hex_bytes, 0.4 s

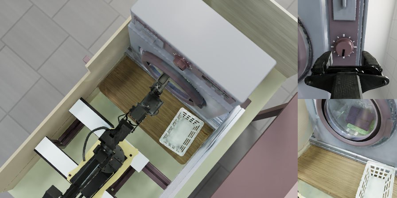R 45 979 174, 64 -2 77, -2 -100 0, 56. Camera 1412, 0 99 12, 100 0 0

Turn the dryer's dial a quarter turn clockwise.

done
